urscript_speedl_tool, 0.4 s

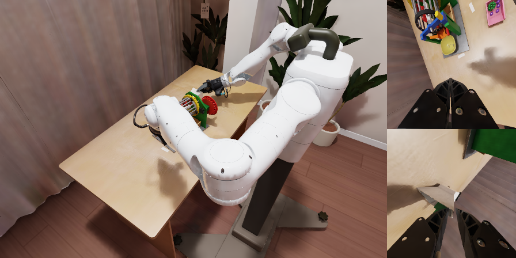R 30 777 1158, -90 44 4, -40 -79 -47, 15. L -159 649 657, -25 83 50, 42 55 -72, 0. Camera 856, 0 69 72, 100 0 0

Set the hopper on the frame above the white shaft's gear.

speedl(in_tool([0.000, -0.001, 0.021, 0.00, 0.00, 0.00]), a=5) # right
rq_move(214) # right
speedl(in_tool([0.000, 0.000, 0.000, 0.00, 0.00, 0.00]), a=5) # left
rq_move(255) # left
